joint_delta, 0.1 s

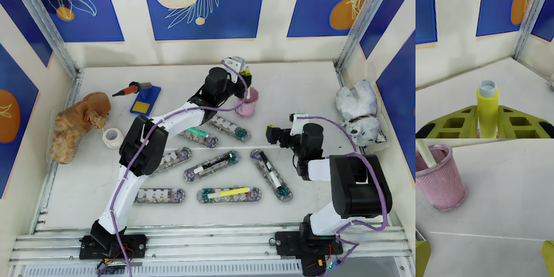R joints 0 89 22 42 -13 6, 386 -269 80, 88 22 -42, 16 -97 -17, 93. L joints -38 136 107 20 5 -10, 538 -139 188, 71 -68 -18, -65 -73 20, 14. Camera -164 -6 956, 50 1 -86, -2 -100 -2

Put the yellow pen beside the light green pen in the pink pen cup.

L500546508493500503486
